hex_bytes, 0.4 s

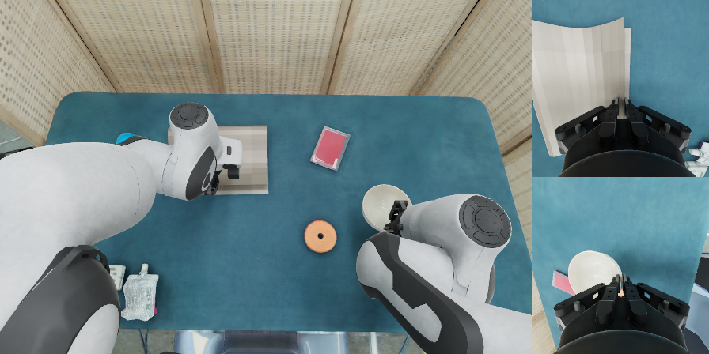R 291 733 171, 0 98 19, -1 19 -98, 6. L -140 823 329, -1 100 0, 2 0 -100, 10. Camera 874, 0 92 39, 100 0 0

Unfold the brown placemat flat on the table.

800800800800800800FFF8077F9815800800800FE9
